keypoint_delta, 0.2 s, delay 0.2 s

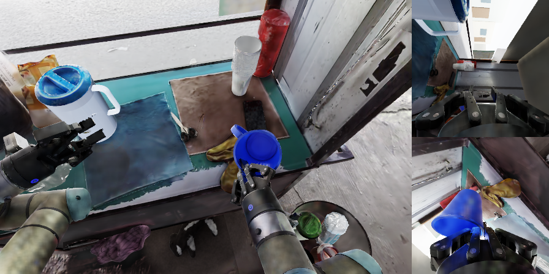R 97 539 209, -15 46 87, -59 67 -46, 8. L -253 440 258, 78 0 62, 0 -100 0, 50. Camera 1607, 0 88 48, 100 0 0

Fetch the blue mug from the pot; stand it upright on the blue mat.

R423500541419432496443431510 L500500500500505500500496500
